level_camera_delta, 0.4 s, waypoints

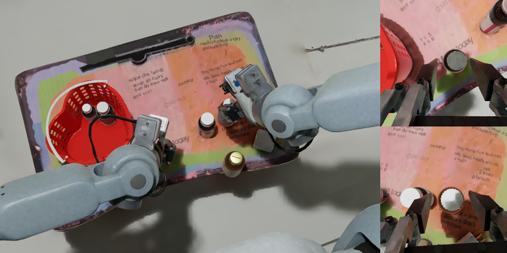R 91 1073 356, -28 89 35, 80 1 61, 51. L -69 1080 259, 10 91 40, 97 0 -24, 42. Camera 1204, 0 96 27, 100 0 0

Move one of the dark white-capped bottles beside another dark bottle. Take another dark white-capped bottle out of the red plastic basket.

R539517464507468524523 L425439511502527500504
